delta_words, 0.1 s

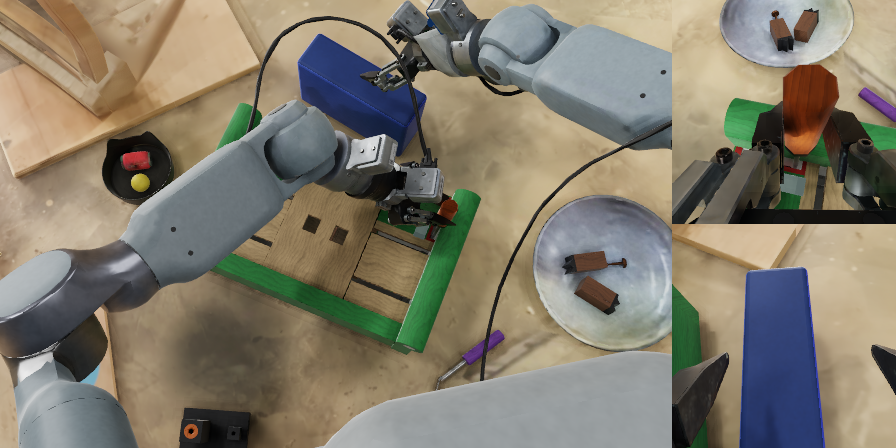R 67 1009 569, -56 74 37, 55 0 83, 92. L 172 991 291, 75 65 -13, -18 1 -98, 22. Camera 1221, 0 96 27, 100 0 0

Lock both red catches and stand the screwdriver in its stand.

R left 18 down 11 near 3 tipaway 0 open 1 L left 1 down 3 away 1 tipaway 0 close 13
